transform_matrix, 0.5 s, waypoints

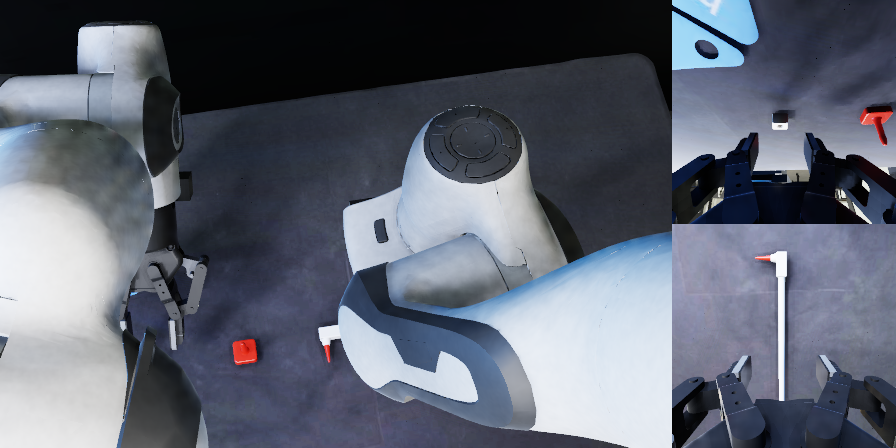R 427 -167 100, 0 0 -100, 100 0 0, 59. L 444 128 46, -70 10 -71, -14 -99 0, 41. Camera 144 -26 1000, 38 -6 -92, -15 -99 0
right matrix: -0.004 1.000 0.001 0.427 1.000 0.004 0.003 -0.167 0.003 0.001 -1.000 0.100; gripper: 0.059
left matrix: 0.701 -0.136 -0.700 0.444 -0.096 -0.991 0.096 0.128 -0.707 0.000 -0.708 0.046; gripper: 0.041

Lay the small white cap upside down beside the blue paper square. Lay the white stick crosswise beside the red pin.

right matrix: 0.004 1.000 -0.005 0.425 1.000 -0.004 0.001 -0.176 0.001 -0.005 -1.000 0.138; gripper: 0.085
left matrix: 0.847 -0.134 -0.514 0.442 -0.117 -0.991 0.066 0.149 -0.518 0.004 -0.855 0.101; gripper: 0.063
